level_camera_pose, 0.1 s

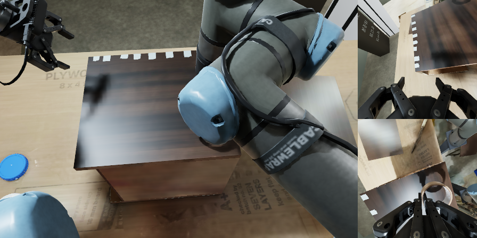R 70 493 337, 0 100 0, -26 0 -97, 7. L -301 504 513, 48 84 24, -3 29 -96, 88. Camera 902, 0 86 51, 100 0 0
R517623334500600500474500403007 L425626378548584524497529404088

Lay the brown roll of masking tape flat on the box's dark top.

R517624334500600500474500403000
